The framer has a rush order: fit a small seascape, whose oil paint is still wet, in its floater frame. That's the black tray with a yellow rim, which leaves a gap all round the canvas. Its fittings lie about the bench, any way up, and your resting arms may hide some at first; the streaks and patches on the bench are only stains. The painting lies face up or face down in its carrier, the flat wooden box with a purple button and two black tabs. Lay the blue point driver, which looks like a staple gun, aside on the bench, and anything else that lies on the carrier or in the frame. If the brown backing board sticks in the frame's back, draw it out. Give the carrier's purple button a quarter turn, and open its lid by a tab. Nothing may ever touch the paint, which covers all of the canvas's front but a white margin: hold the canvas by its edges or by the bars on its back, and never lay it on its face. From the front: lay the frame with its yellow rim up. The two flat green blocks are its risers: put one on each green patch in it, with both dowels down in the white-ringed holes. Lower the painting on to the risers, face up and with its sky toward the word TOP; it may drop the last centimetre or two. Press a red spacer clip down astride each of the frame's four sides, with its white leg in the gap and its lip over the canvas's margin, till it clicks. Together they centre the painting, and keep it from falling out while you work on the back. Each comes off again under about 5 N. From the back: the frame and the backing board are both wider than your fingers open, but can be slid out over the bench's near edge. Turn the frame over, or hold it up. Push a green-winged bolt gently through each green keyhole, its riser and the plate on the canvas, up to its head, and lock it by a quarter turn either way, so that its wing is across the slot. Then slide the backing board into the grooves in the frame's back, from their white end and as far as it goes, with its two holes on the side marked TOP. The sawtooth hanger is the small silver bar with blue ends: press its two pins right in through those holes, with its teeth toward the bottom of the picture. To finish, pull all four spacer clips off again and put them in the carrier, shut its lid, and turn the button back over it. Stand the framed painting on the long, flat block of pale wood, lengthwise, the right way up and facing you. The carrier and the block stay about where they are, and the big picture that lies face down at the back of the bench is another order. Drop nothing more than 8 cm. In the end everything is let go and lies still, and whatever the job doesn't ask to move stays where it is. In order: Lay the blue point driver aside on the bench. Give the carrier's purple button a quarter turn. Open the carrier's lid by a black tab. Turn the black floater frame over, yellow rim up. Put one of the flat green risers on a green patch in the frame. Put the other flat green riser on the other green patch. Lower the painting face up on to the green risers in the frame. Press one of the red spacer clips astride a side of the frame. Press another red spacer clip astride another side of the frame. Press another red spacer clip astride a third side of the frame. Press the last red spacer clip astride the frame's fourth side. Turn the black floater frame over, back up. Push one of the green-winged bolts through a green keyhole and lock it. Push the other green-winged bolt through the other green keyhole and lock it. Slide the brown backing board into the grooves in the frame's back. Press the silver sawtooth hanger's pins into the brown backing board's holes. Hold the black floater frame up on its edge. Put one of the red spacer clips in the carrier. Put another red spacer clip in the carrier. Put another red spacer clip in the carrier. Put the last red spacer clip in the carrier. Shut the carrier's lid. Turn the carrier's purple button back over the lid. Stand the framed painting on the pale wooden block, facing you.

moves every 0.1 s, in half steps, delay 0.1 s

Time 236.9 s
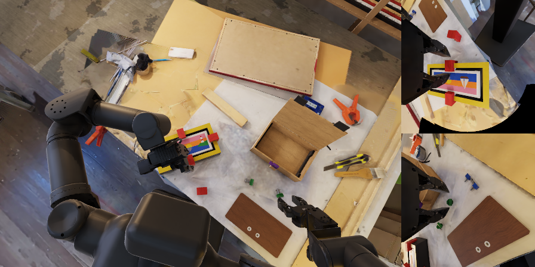C574 R585730249496592538401500487049e580592192 L489718286524597509469499595056e402657308

L504446508502500498494
L504482508502500498494
hold
hold
